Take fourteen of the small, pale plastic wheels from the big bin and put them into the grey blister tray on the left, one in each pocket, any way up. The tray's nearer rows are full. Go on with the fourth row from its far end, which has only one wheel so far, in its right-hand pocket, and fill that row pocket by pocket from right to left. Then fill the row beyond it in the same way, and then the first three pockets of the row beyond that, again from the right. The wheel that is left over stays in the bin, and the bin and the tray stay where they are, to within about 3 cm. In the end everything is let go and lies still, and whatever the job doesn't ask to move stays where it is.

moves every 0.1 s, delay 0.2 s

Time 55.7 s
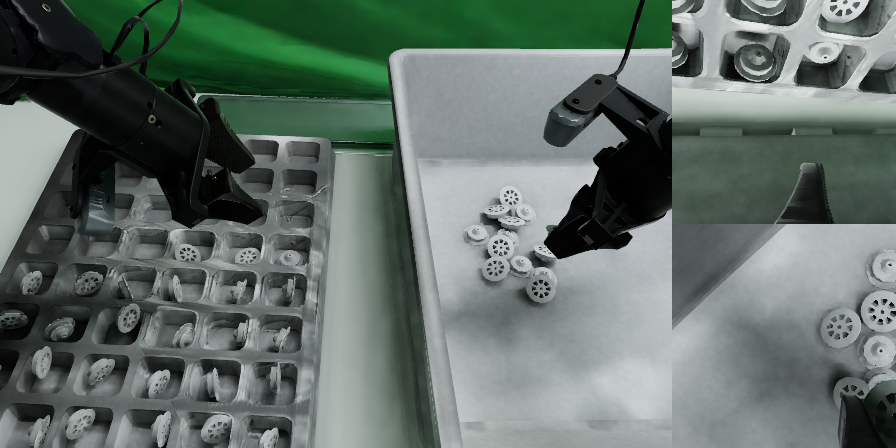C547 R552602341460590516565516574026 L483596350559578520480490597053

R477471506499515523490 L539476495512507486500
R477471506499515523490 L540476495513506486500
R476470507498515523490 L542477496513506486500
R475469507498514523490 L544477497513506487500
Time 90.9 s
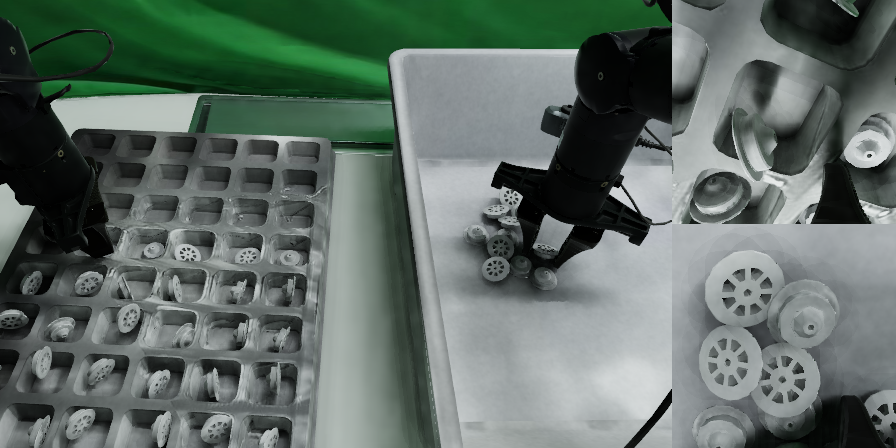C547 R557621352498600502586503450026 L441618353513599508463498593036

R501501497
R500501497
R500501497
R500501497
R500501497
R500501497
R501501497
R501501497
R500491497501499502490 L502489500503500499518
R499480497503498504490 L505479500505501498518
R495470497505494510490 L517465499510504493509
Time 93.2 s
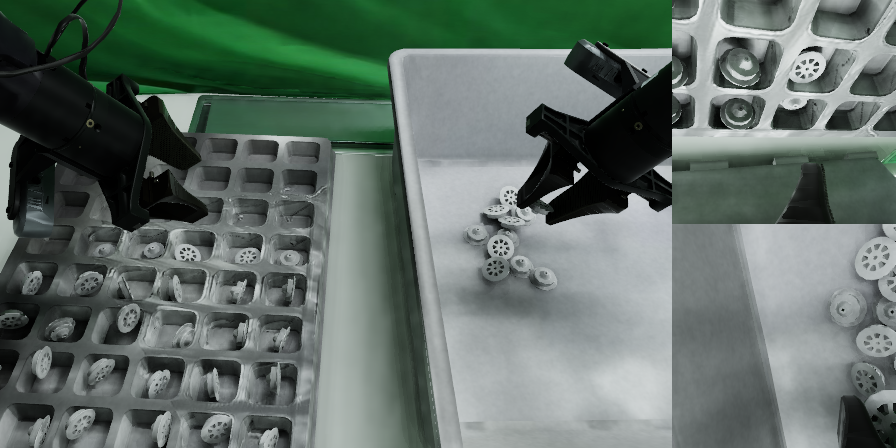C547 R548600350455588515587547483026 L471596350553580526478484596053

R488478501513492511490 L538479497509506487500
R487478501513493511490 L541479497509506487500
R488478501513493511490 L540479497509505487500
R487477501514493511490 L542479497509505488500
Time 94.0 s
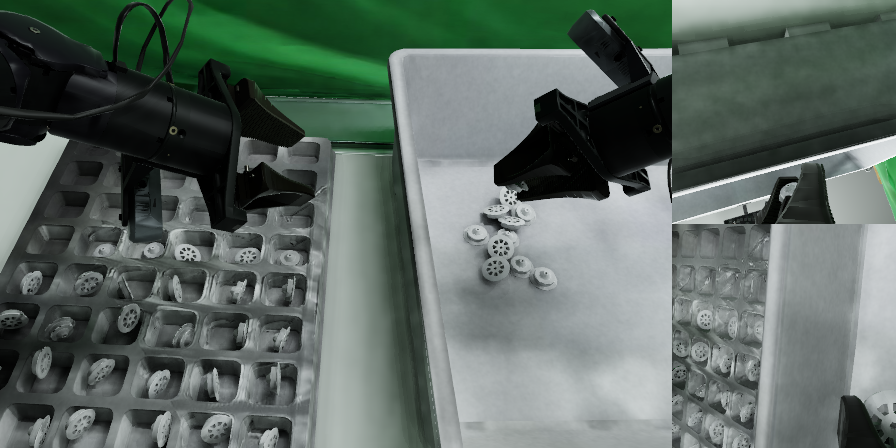C547 R540591349433571524574566512026 L496587348575558530484473595053

R483477503516494509490 L544488499507504490500
R483479503514495508490 L544487501507504491500
R484482503512496507490 L543486503507504491500
R485484503510497505490 L540486504507504492500
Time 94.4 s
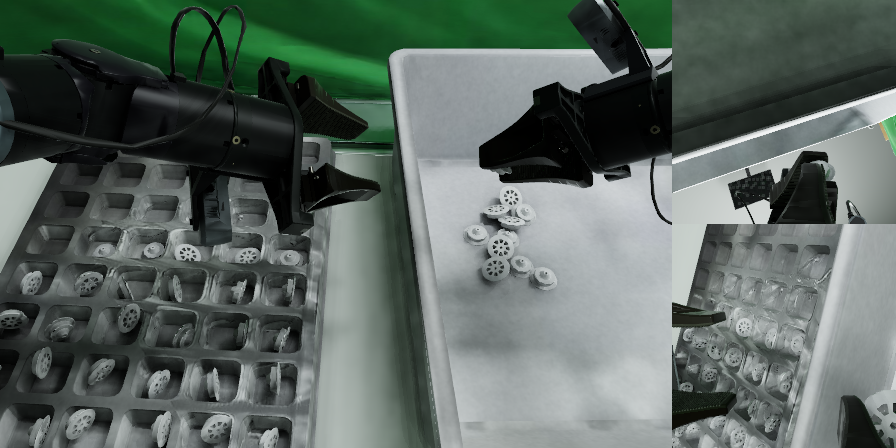C547 R535586350426561529567570526026 L510585348582548530484468593053

R489486502508497504490 L531488504505503494500
R491488502507498503490 L525489504505502495500
R493490502506498503490 L522490504504502496500
R494491502505499503490 L520491504504503497500
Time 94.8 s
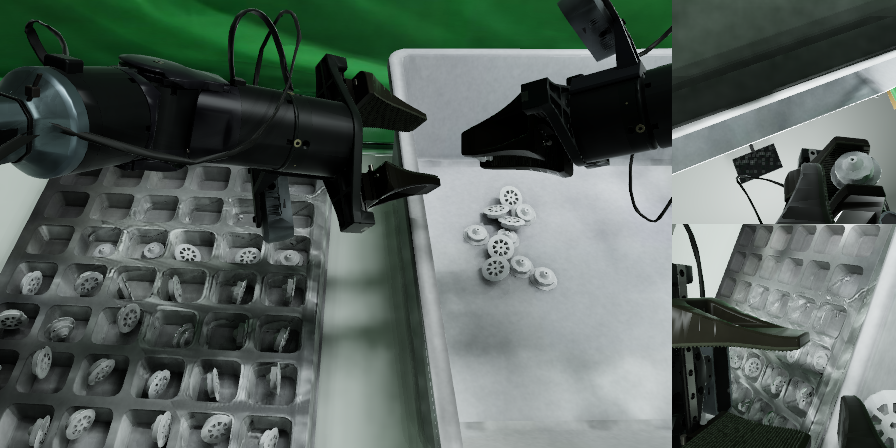C547 R531583351422555531563570534026 L521583349587540530485464592053

R494492502504499502490 L518491503503503497500
R495493502503499502490 L515491502503502497500
R496494502503500502490 L512492501502502498500
R497494502503500502490 L511492501502502498500
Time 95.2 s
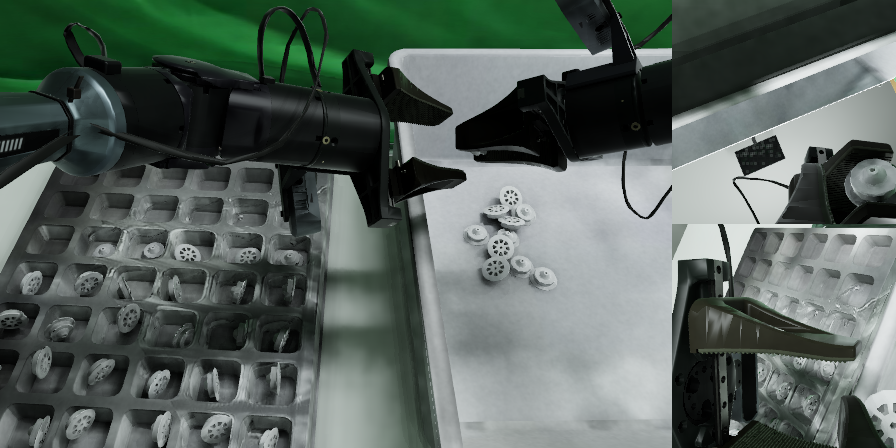C547 R530582351421553532562569538026 L526583350588538529486462592053

R498495502 L511492502502502498500
R498495501 L512493501502502498500
R498496501 L512493501502502498500
R498496501 L509493500502502498500
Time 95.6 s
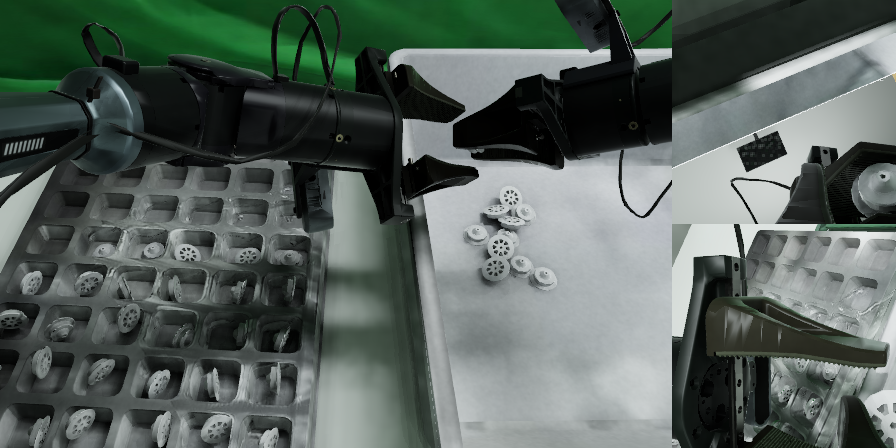C547 R529582351421552532561569539026 L529583351589537528487461591053

R498496501 L506492500
R498496501 L504492500
R499496501 L504491499
R499496501 L504491499
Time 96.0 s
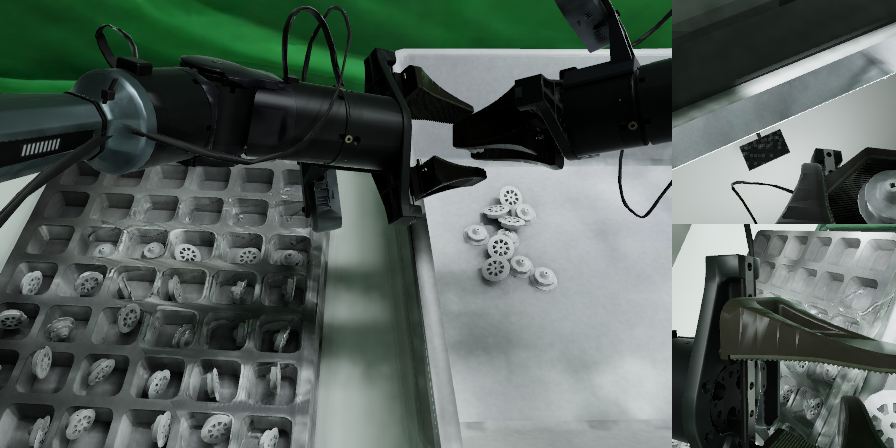C547 R529582351421552532561569539026 L530583351589537527488461591053

R499497501 L504491499
R499497501 L504491499
R499497500 L504491499
R499497500 L504491499
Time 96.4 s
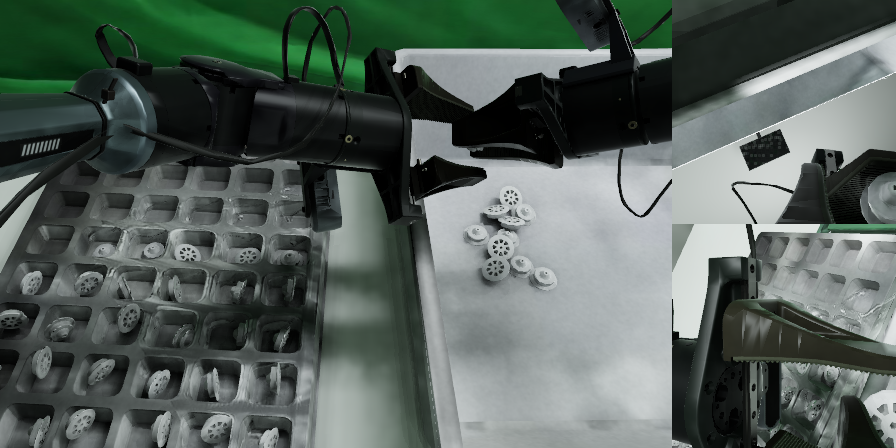C547 R529581351421551532561569539026 L530583351589536528488461591053

R499497500 L504492499
R499497500 L504493499
R499497500 L503494499
R499498500 L502495499
L502496499
L502497499
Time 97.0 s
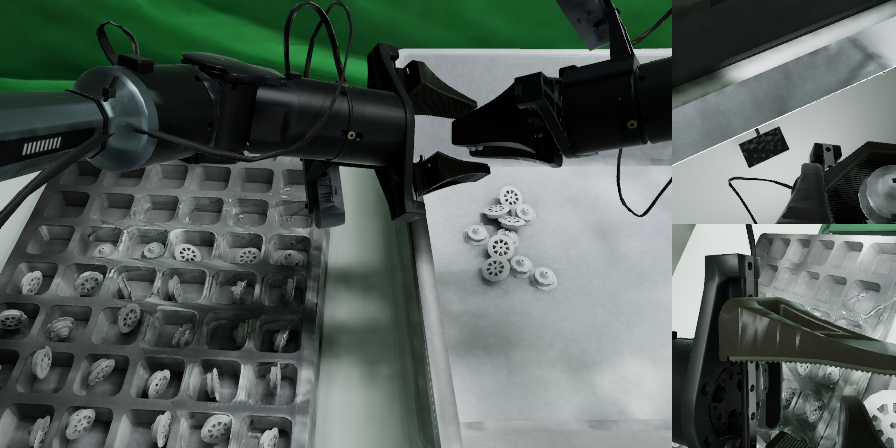C547 R529581351420551533561569539026 L531582351589535528488460591053

L502497498
L501498498
L501498498
L501498499
L501498499
L501498498
L501498498
L501498499
L501498499
L501498498
R501499500500500500508 L500498499500500500460
L500498499500500500460
L500498499500500499468
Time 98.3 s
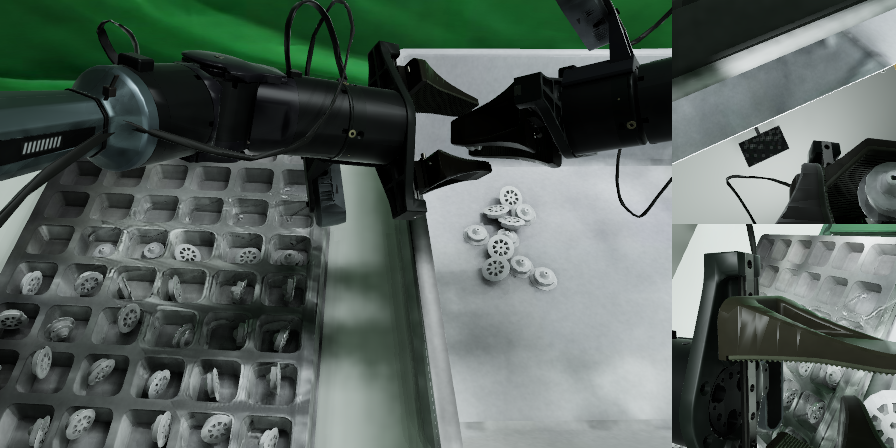C547 R529581351420551533560569540026 L531582351589535528488460591046

L500498498500501499482
L500498498500501500482
L500498498500501500482
L500499498
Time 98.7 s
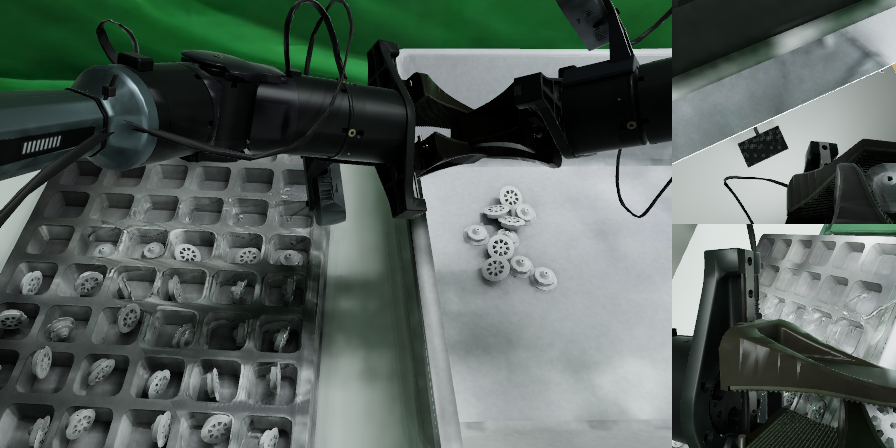C547 R529581351420551533560569540026 L531582352589535528487459591025

L500499498
L500498498
L500498498
L500499498
L500498498
L500498498
L500499498
L500498498
R500499500500500500522 L500498498
R501499499500500500522 L499498498
R509498497501501499512 L489496496499499500490
R517496494501502497500 L479494494498497500490
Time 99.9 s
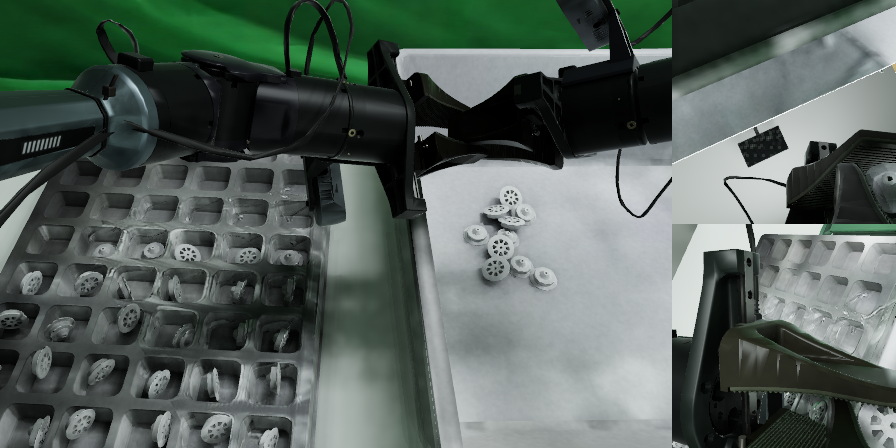C547 R529581351420551533560570539041 L531582352589535528487459591025

R524502492501500493500 L466494493497496502490
R527507494501499489500 L458494494497496504490
R526513493501496486500 L455494495496496504490
R522515493500495486500 L454498494495496505490
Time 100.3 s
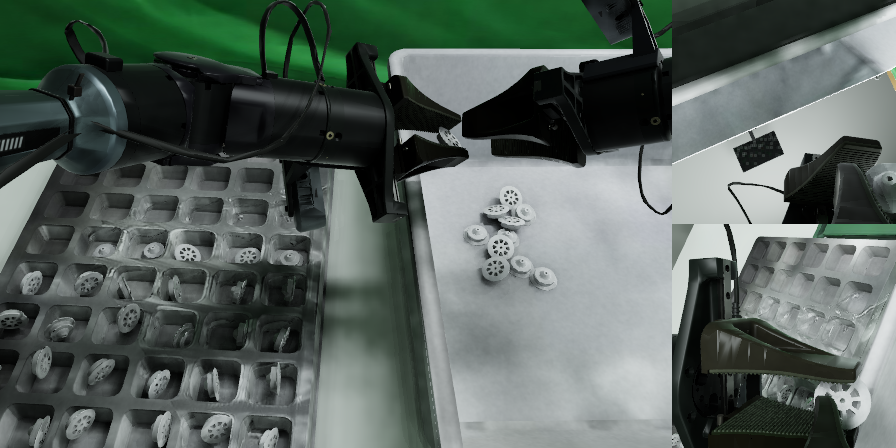C547 R533579350422553534563567540048 L525581350588537530485461591025

R519514494501494485500 L454501494495497506490
R517512496501494486500 L455503495495497507490
R516512496501493486500 L455504496494497507490
R516512497501493486500 L455505496494496508490
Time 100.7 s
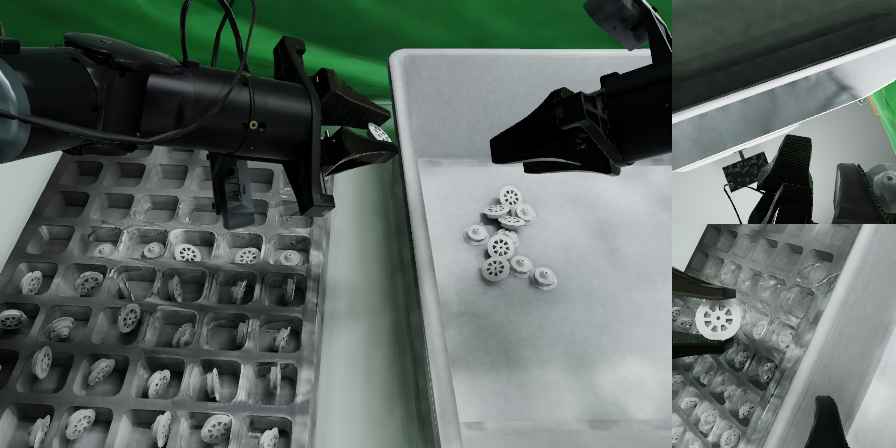C547 R539584348429564531570556544048 L510581350584543533482464592025

R516513497500494486500 L455506496493496508490
R515515498499494486500 L455508497493495509490
R513517498499493486500 L454509497492495509490
R512518498499493486500 L455510497492495510490
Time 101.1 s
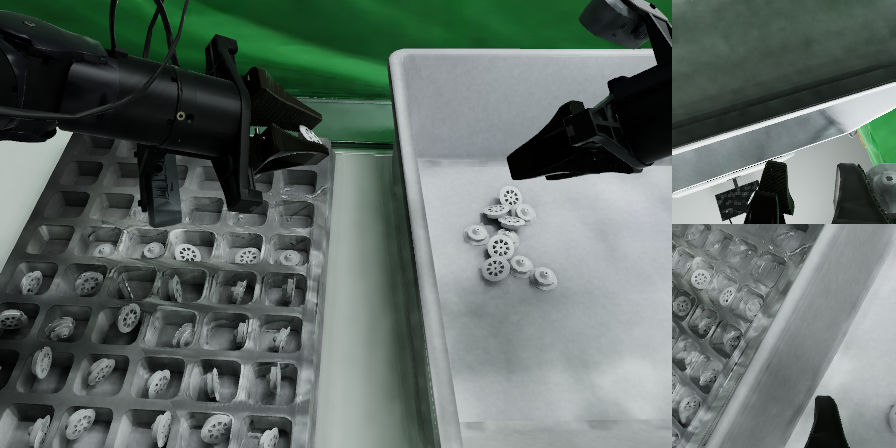C547 R544586347438573527574545550048 L496582351578552535480468593025

R511520497498492486500 L455510498492495510490
R510520497498492486500 L455509499492495511490
R510519498498493486500 L455507500492494511490
R510519498498493486500 L454507501492494511490
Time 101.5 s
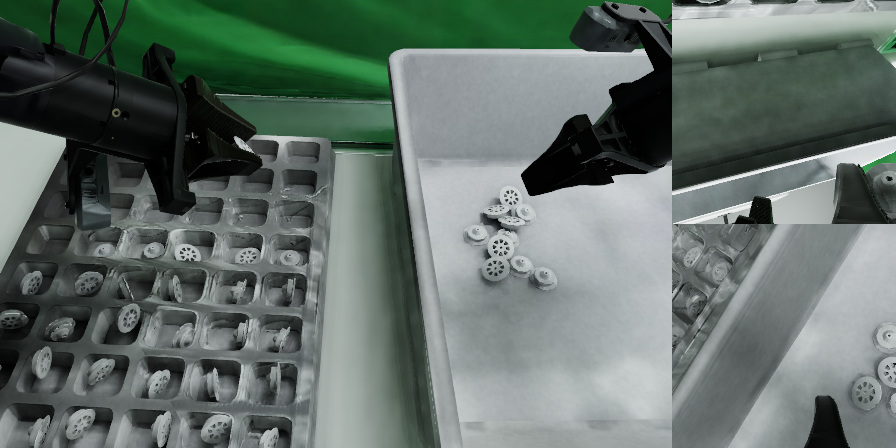C547 R547589346447582523576534555048 L481586351570563534477474594025

R510520498498493486500 L454508501492493511490
R510520498497493486500 L455509501492493511490
R510520498497492486500 L455512501491492512490
R510521499497492485500 L455515501490492512490
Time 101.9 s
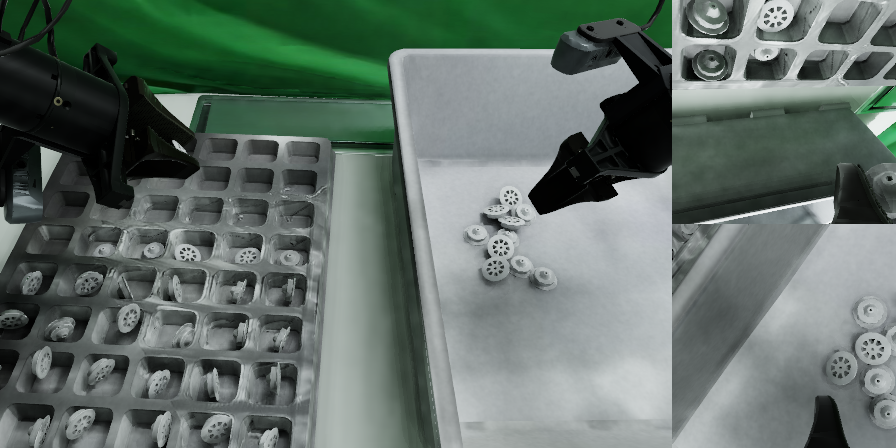C547 R550593345458589519576523561048 L467588353560573534473478594025

R509520499497493486500 L457516500490492511490
R508521499497493486500 L457518500489492511490
R508521499497493486500 L456519500489492511490
R508521499497493486500 L458519500490492511490
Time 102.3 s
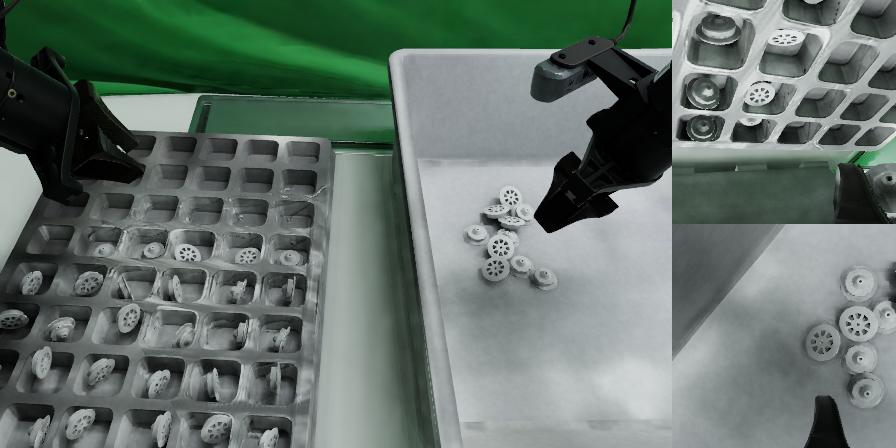C547 R552597345470594514573513567048 L454592354548582532468483593025

R508522499497493486500 L458521500489491510490
R508522499497493487500 L459522500489491510490
R507521500496493488500 L462522500490492509490
R506517500497495490500 L471518499492494507490
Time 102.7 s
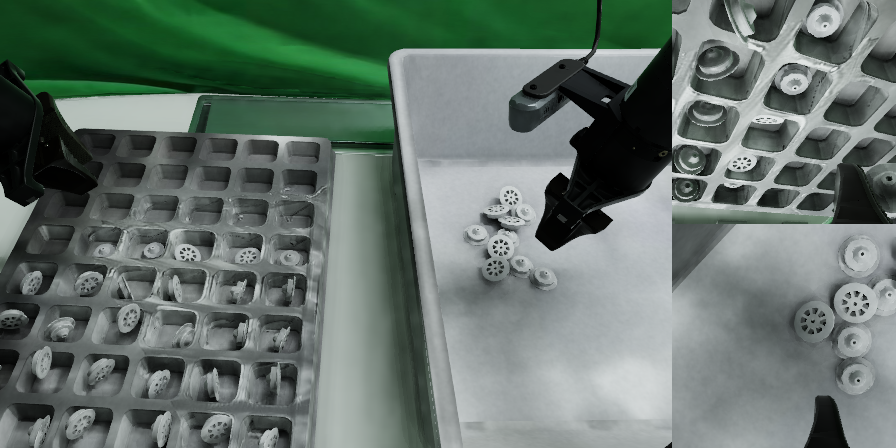C547 R553602344482598510569505572048 L442598355536589527462488592025

R505515500497496492500 L477517498493495505490
R504515500497496493500 L482516498493496504490
R504514500497496494500 L484515497493497504490
R504514499497497494500 L485514497494497504490
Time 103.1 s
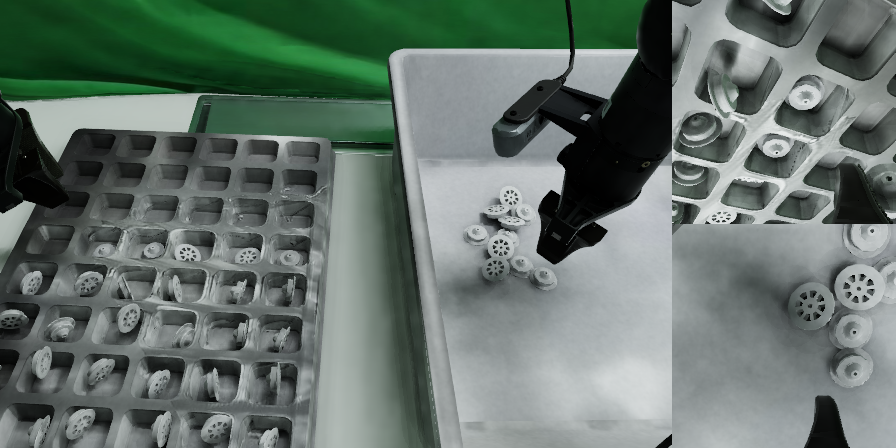C547 R555606344491599507565500576048 L434603356529593522457492590025

R503512499498497495500 L487511497495497503490
R503511500498498496500 L489508497496497502490
R503512500498499497500 L491508497496498502490
R503513500497499497500 L492509497496499502490
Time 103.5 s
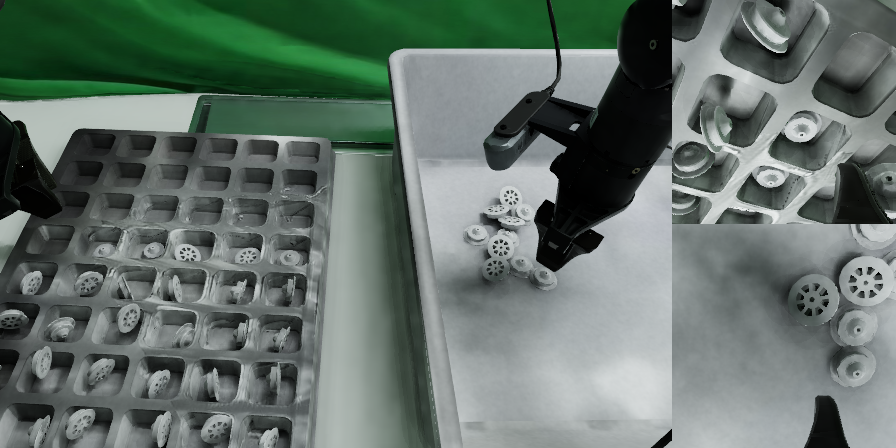C547 R555609344495600506563499578048 L431607356526595518455495589025

R502514500497499497500 L492511497496499501490
R502514500497499498500 L493510497496499501490
R502511500497500498500 L493507497497499501490
R502509500 L494504497
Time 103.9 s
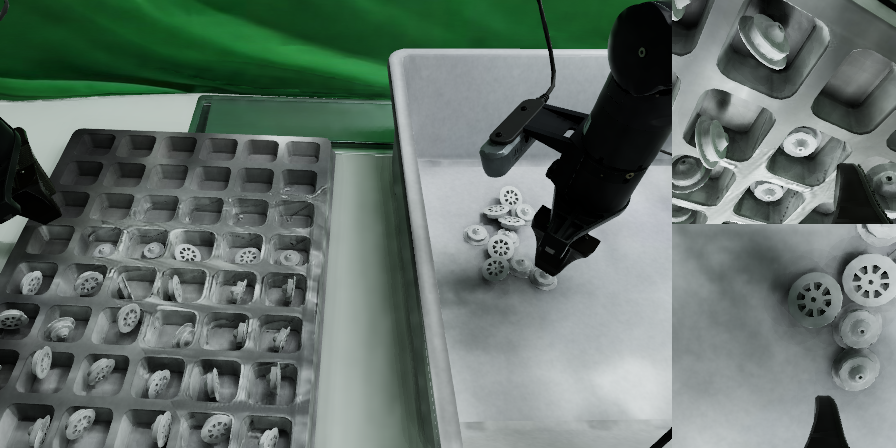C547 R555611344496600504562499578048 L430609356525595516454497589025

R502507500 L495502497
R502507499 L495502497
R502506499 L495502497
R502507499 L495502497
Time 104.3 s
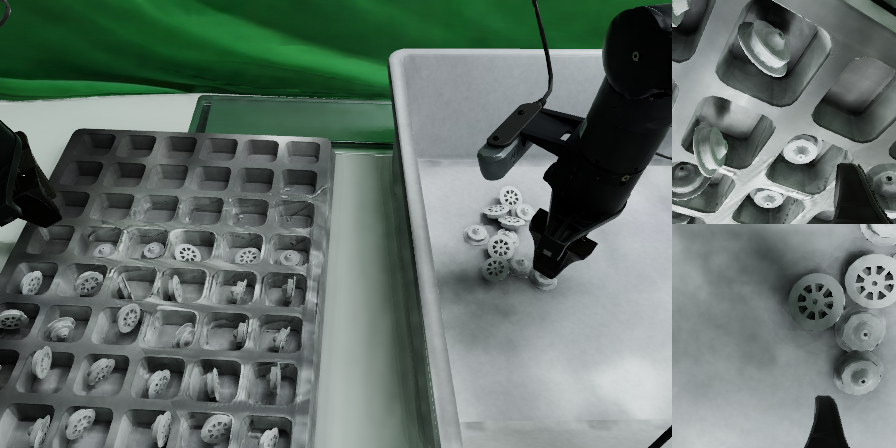C547 R555612344497600503563500578048 L430610356525596515454498589025

R502506499 L495502497
R502506500 L495502497
R502507499 L497501498
R502507499 L498500499
R503507499
R502507499
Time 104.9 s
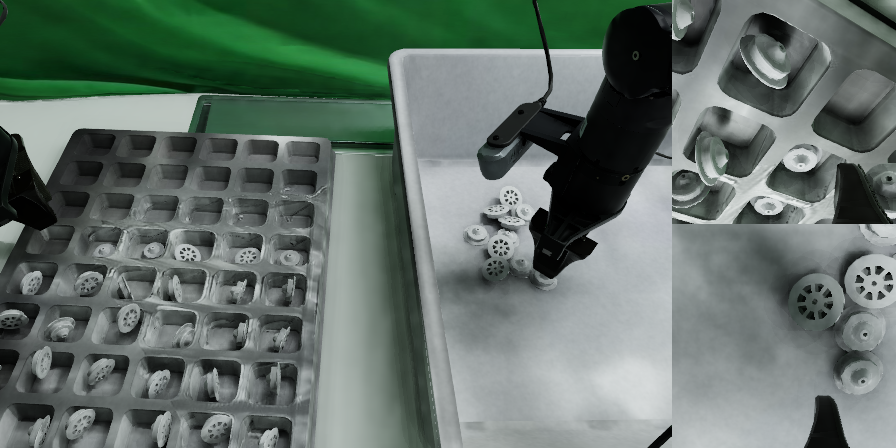C547 R555612344497600503563500578048 L429611355525596514454499589025

R502507499
R502513499499499498485 L500506500
R501518500498499498485 L500511500
R501522499498499498492 L500513500
R501522499 L500514499
R501520500 L500512500
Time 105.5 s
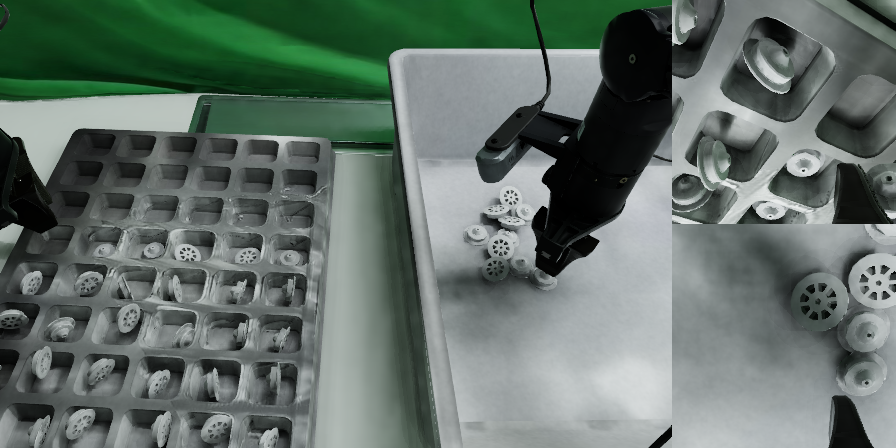C547 R555613344497600502563500578034 L429612355525596513454500589025

R501519500 L500511501
R501519500498499498500 L500510501
R502519500 L500511501
R502517500 L500509501
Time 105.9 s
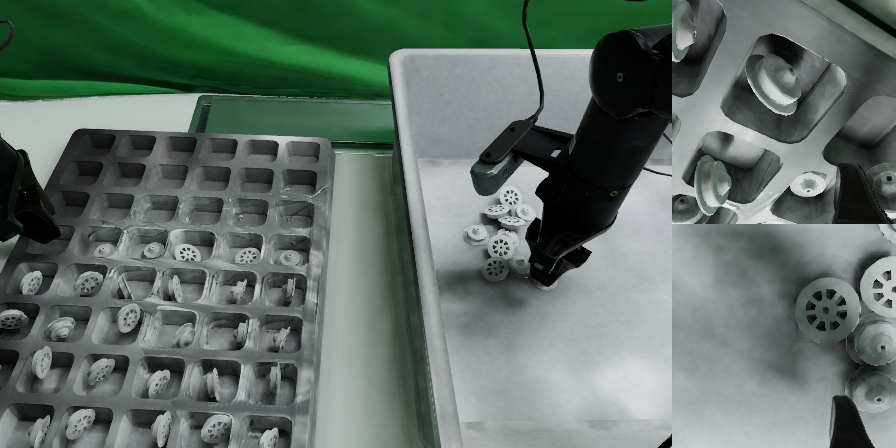C547 R555617344497600501563501578033 L428615354524596512453501588025

R502512501 L501506501
R502510501 L501504501
R502509500 L501503501
R502509500 L501503500
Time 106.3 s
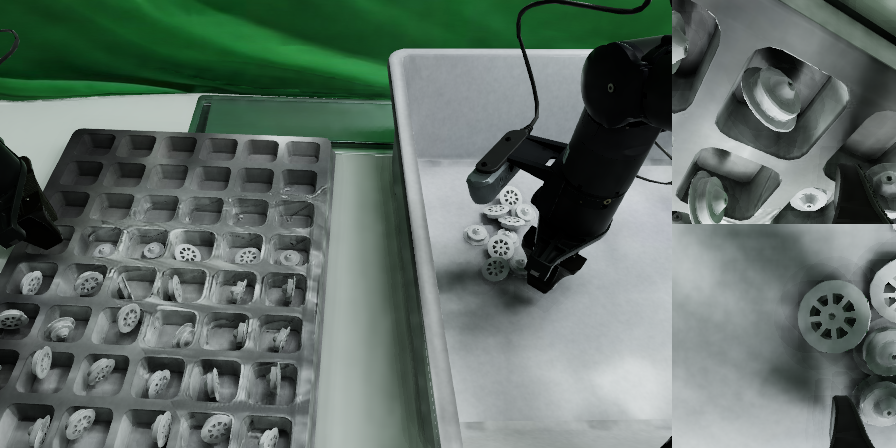C547 R554619344498600500563501578033 L428617354524596512454500589025

R502509500 L501503500
R502509500 L501502500
R502509500 L501502501
R502508499 L501502501
R501505499 L501502501
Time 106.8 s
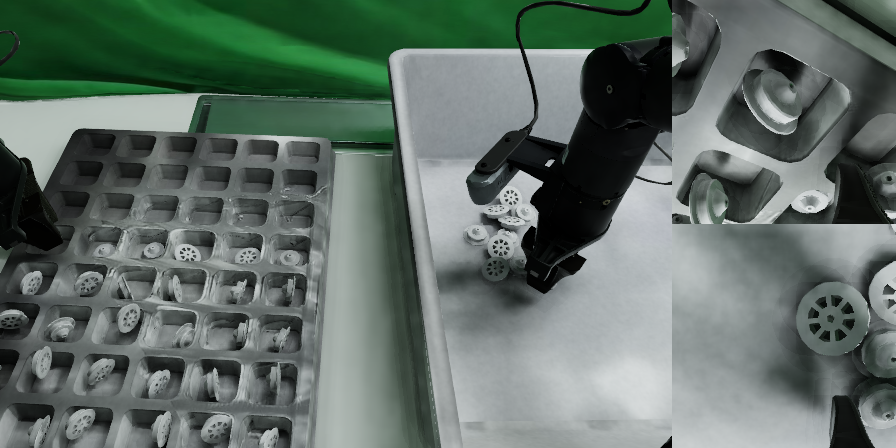C547 R555620344498600500562501578033 L428617354524596512454501589025

R500502499 L501502501
L501502501
hold
hold
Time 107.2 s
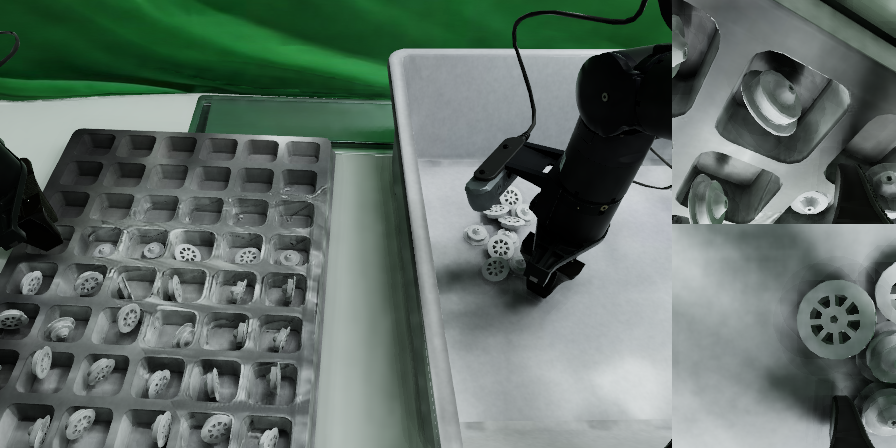C547 R555621344499600500562501578033 L428618354524596512454500589025

hold
hold
hold
hold
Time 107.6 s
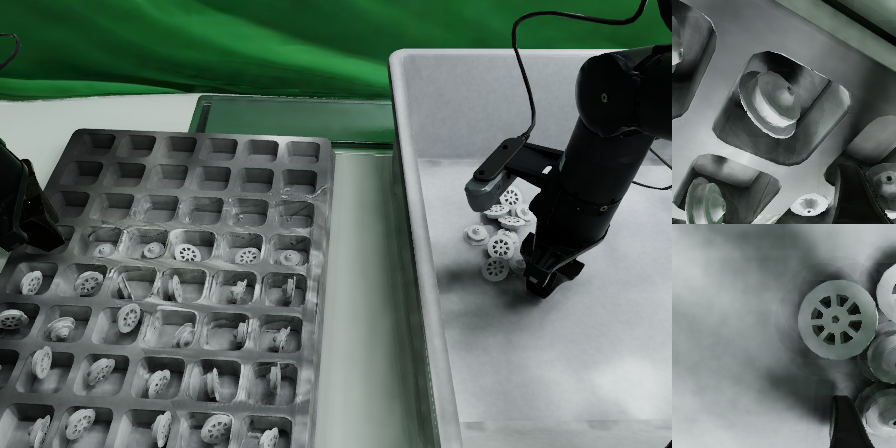C547 R555621344499600500562501579033 L428618354524596513454500589025

R501500500500500500474 L500500500500500500514
R501501501500500500474 L500500500500500500511
R501501501500500500488 L500500500500500500508
R501500501500500500489
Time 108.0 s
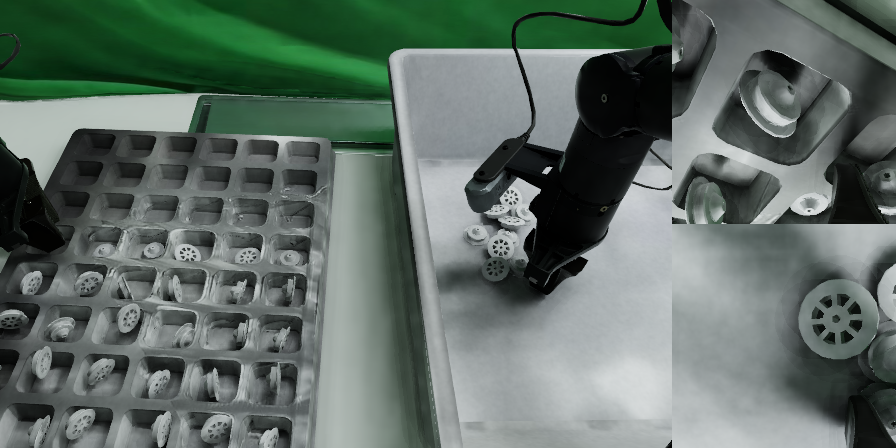C547 R555621344499600500562501579019 L428618354524596513454500589031

R501500501500500500488
hold
hold
R500491500502501502490 L503489500503500500518
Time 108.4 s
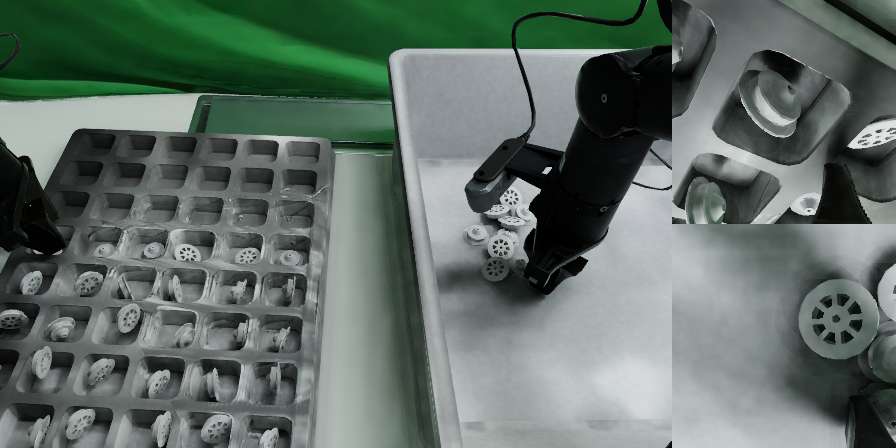C547 R555621344499600500562501579019 L428618354524596513454500589035

R499481500504502503490 L506479500505501499518
R497475501505504507490 L516469500509504498509
R496470502505507511490 L525462500511506496500
R495470502505509514490 L531462500512507495500
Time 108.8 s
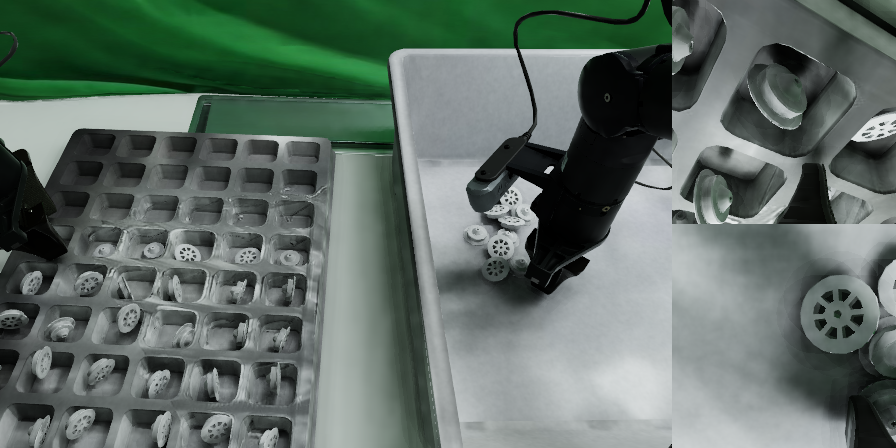C547 R555620343498600501562500578019 L429616354525596515454498589052

R494473501504509515490 L537466499511509493500
R493474501503509515490 L541470498511510493500
R493475502503508515490 L542473498511510492500
R492475502503508515490 L544475498510510492500
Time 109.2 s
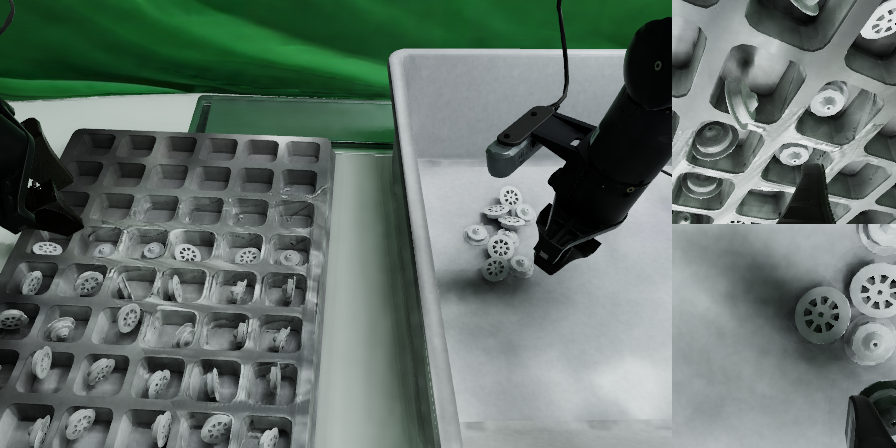C547 R554612344486599505569506572019 L438605353532592523460491591053

R492475502503508516490 L544476498510511491500
R492475502503508515490 L544477498510511491500
R491475502504508515490 L544478497510511491500
R490476502503508515490 L545479497510510491500
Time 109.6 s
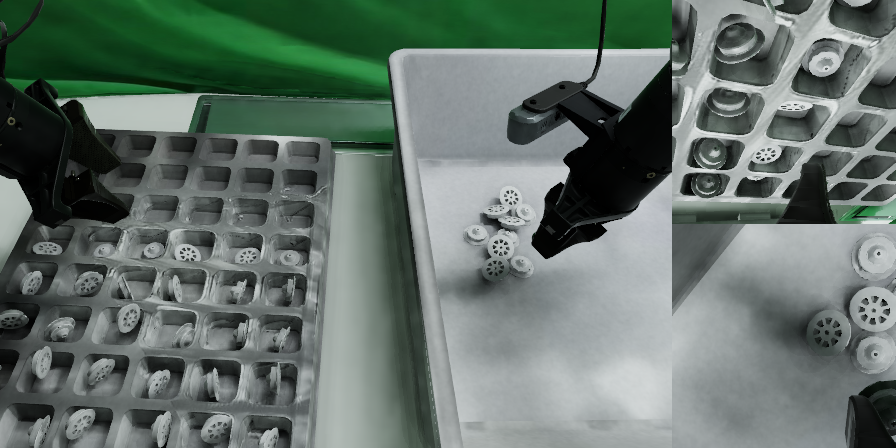C547 R552607344472596509574516566019 L452599353544586527469486594053

R490476503503508516490 L545479497510510491500
R490476503503508516490 L545480497510510490500
R490476503503508516490 L546480496510510490500
R490476503503508515490 L546481496510510490500
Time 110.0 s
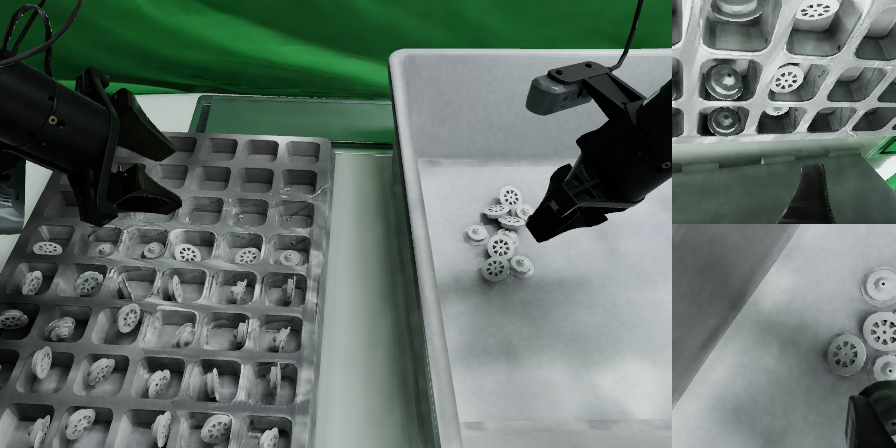C547 R549601344459590513576526559019 L465595352556578529478480595053

R489475503503507515490 L546481496510510491500
R489475503503507516490 L546481497509509491500
R489475503503507516490 L546481497509509491500
R488475504503508516490 L547483497509509491500
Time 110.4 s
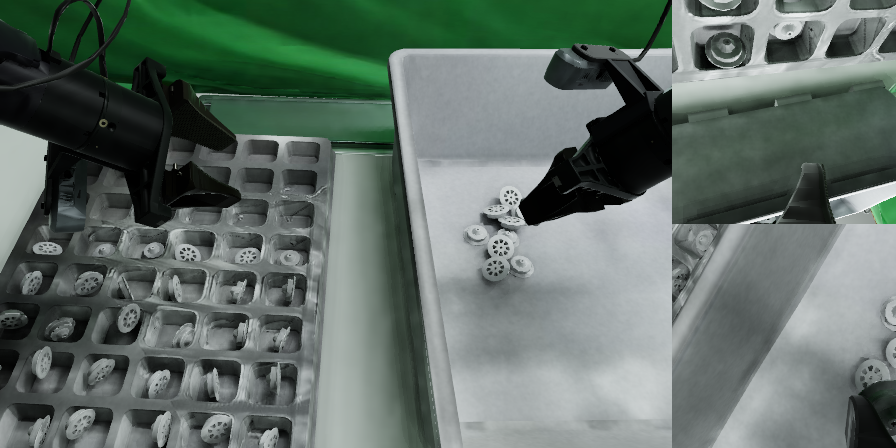C547 R546596345447583517576538552019 L480590350567568530485473595053

R487474504503508516490 L547485497508509491500
R487474504503507516490 L547487498508509491500
R486473505503507516490 L547487499508508491500
R485473506503507516490 L548486500508508491500
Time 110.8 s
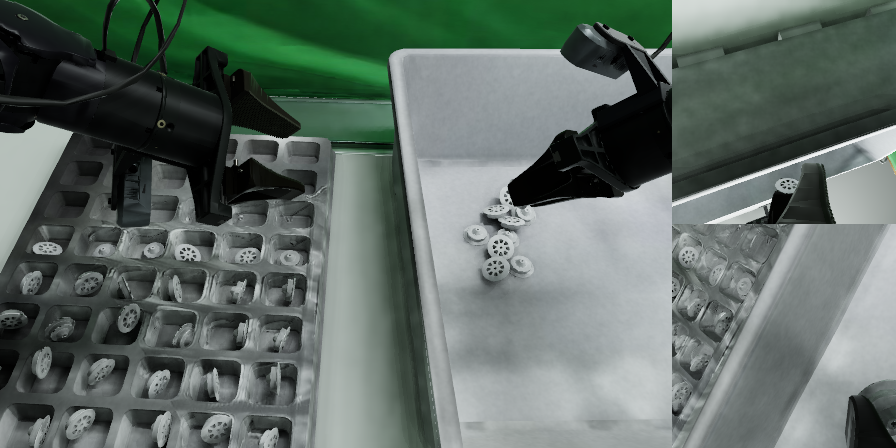C547 R542592345436574523574550546019 L494586349576559528491466594053

R484473506503506516490 L547485501508508492500
R484475506503505514490 L547486502508508492500
R485477505503504512490 L546488502508507493500
R486479504503503510490 L543490501507507493500
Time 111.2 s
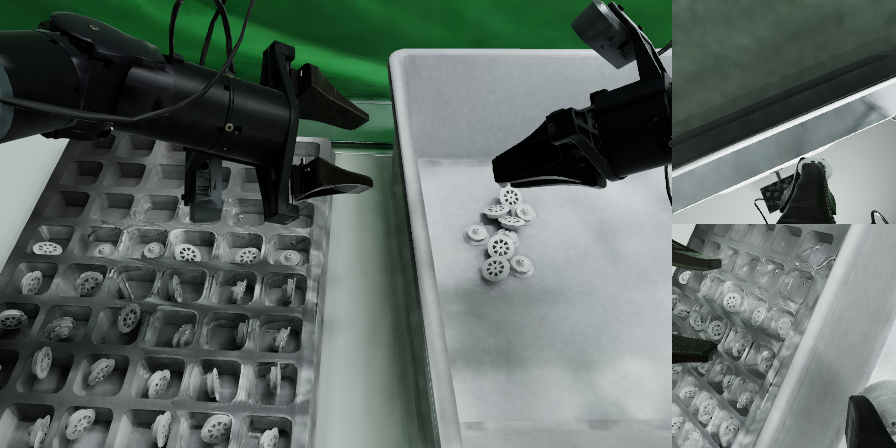C547 R537586347427563528568561541019 L509584349583550526496460591053

R488482503503501508490 L534491501505505495500
R490485502503500507490 L528492501504504496500
R491487502502500506490 L524493502504504497500
R492489502502500505490 L522493502504504497500
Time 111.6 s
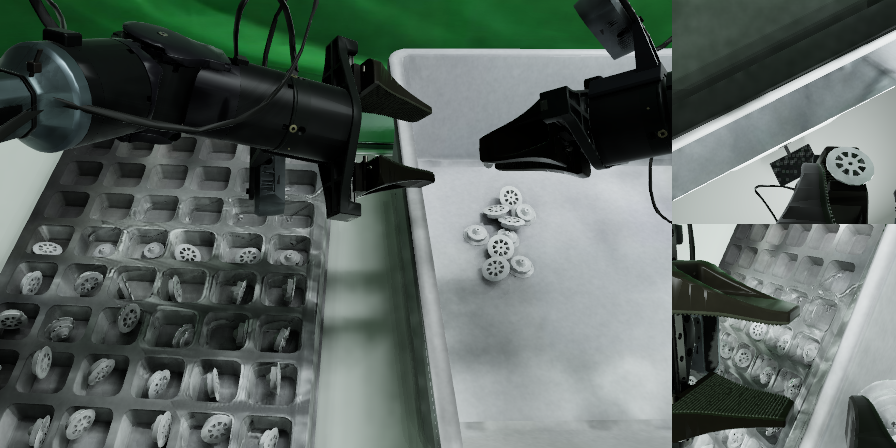C547 R534583349423556531564566539019 L521582350587544523499455589053

R492490502502500504490 L519494501504503497500
R493491502502500503490 L516494500503503498500
R495492502502500503490 L513494500503502498500
R496493502502500503490 L512494500502502498500
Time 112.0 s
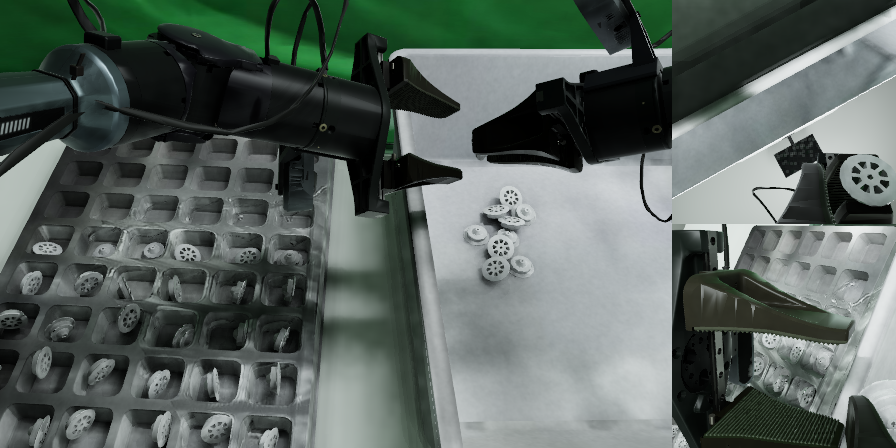C547 R532581349422553532562568539019 L527582350589541522500453588053

R497493502 L512494500502503498500
R498494502 L513494501502503498500
R498495501 L513495500502503499500
R498495501 L511494498502503499500
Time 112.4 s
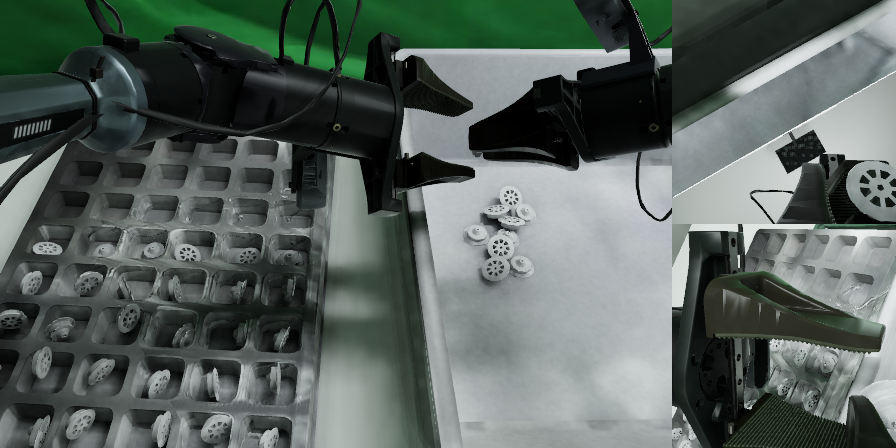C547 R532581350421552532561569539019 L529582351589540521501452587053

R498495501 L508495497
R498495501 L505495497
R498495501 L504495497
R498496501 L505495497
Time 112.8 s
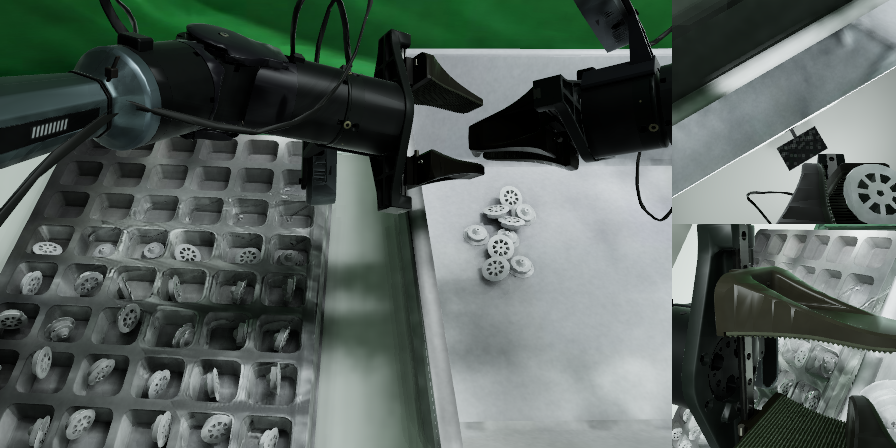C547 R532581350421552533561569539019 L531582352590539521501451587053

R499497500 L505495497
R499498500 L505495497
L504495497
L504496497
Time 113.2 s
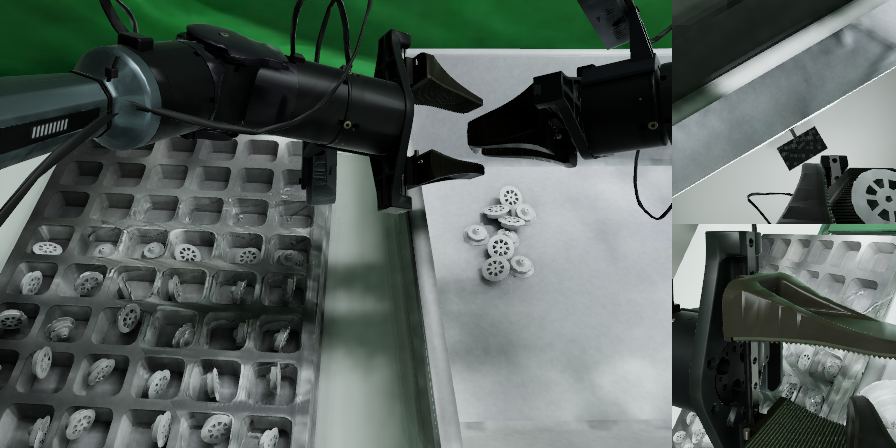C547 R531580350420551533560569540019 L531582352590539521501451587053

L504497497
L504497497
L503497497
L503497497
L503497497
L503497497
L503497497
L503497498
L502497498
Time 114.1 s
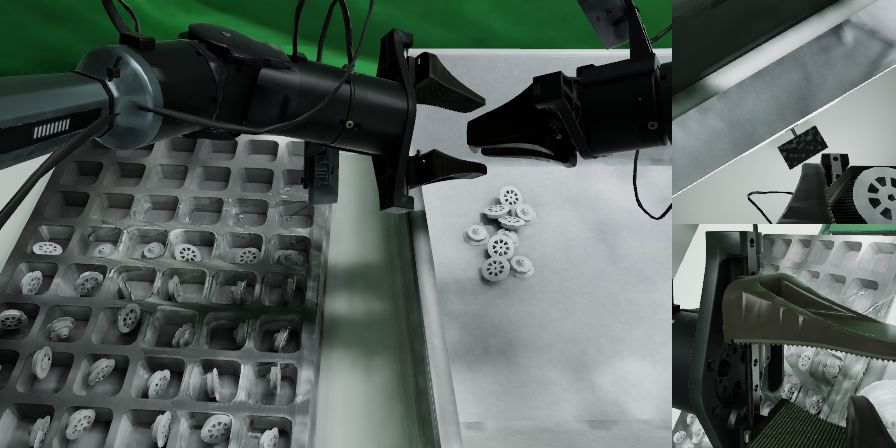C547 R531580350420550533560569540019 L532582351590539521502450587053

L501498498
hold
hold
hold
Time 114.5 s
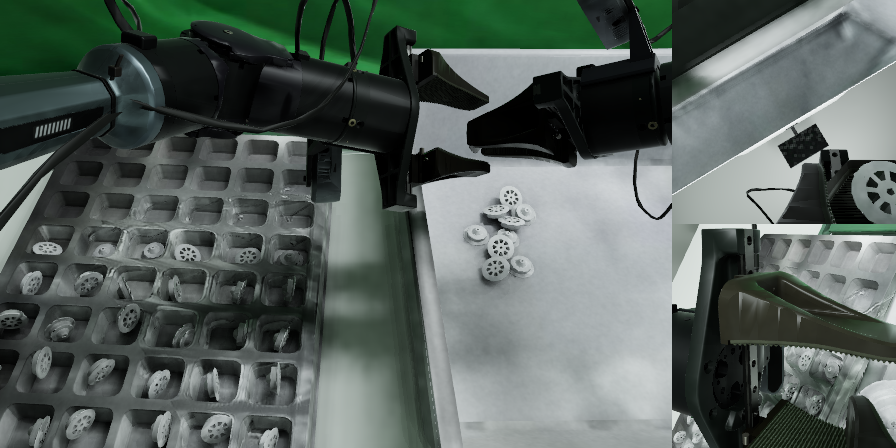C547 R531580350420550533560569540019 L532581351590539521502450586053

R500499500500500500508 L501500498500500500460
L501500498500500500460
L501500498500500500469
L500500499500500500481
L500500499500500500481
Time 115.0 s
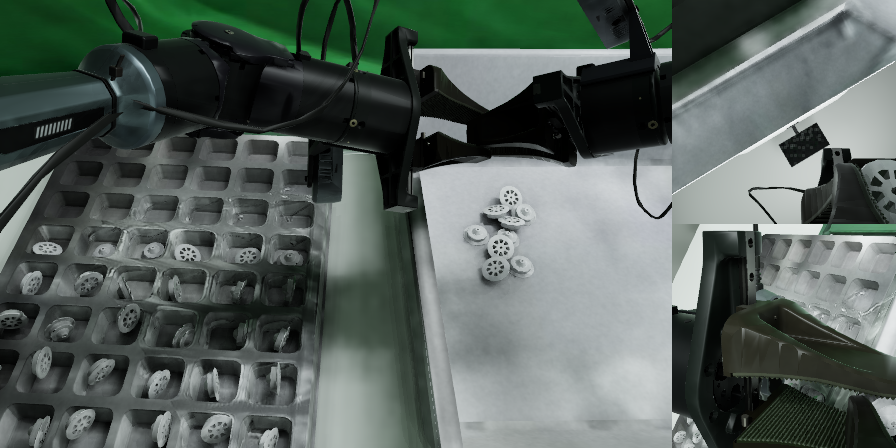C547 R531580350420550533560569540020 L532581351590539520502450586027

L500500499500500500481
R500500500500500500529
R501500500500500500529 L499500498
R509498498500501498516 L493498498499499500490
